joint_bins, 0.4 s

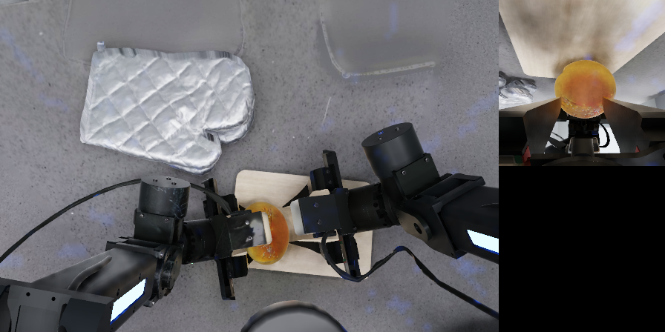R joints 14 108 36 5 -46 -62, 261 -57 74, 6 76 -64, -100 9 1, 50. L joints -24 126 46 12 45 62, 262 -3 24, -7 -76 -65, 100 -8 -1, 45. Camera 240 16 723, 18 -5 -98, -25 -97 0

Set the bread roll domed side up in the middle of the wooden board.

131 128 128 130 129 132 149 141 125 123 117 133 146 134
